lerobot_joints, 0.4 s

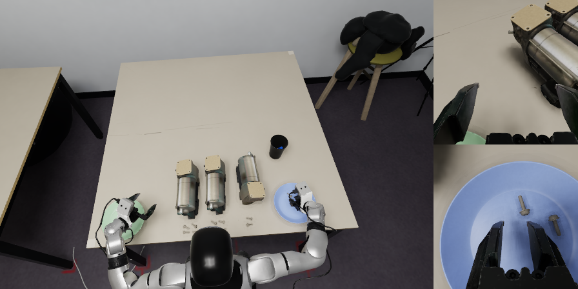R joints -22 -80 24 27 59 25 42, 290 -354 45, 58 21 -79, 32 -95 -2, 24. L joints 3 67 38 -7 -49 37 -53, 290 265 168, 76 -54 -35, -57 -82 2, 81. Camera -86 -8 1174, 52 -2 -85, -7 -100 -2
{"right_j1.pos": -21.9, "right_j2.pos": -80.3, "right_j3.pos": 24.4, "right_j4.pos": 27.1, "right_j5.pos": 58.9, "right_j6.pos": 24.6, "right_j7.pos": 42.2, "right_grip.pos": 30, "left_j1.pos": 3.2, "left_j2.pos": 67.0, "left_j3.pos": 38.0, "left_j4.pos": -6.7, "left_j5.pos": -49.0, "left_j6.pos": 37.1, "left_j7.pos": -53.4, "left_grip.pos": 99}

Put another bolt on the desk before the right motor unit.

{"right_j1.pos": -20.6, "right_j2.pos": -79.3, "right_j3.pos": 23.0, "right_j4.pos": 29.2, "right_j5.pos": 60.7, "right_j6.pos": 23.5, "right_j7.pos": 39.8, "right_grip.pos": 31, "left_j1.pos": 3.2, "left_j2.pos": 67.0, "left_j3.pos": 38.0, "left_j4.pos": -6.7, "left_j5.pos": -49.0, "left_j6.pos": 37.1, "left_j7.pos": -53.4, "left_grip.pos": 100}
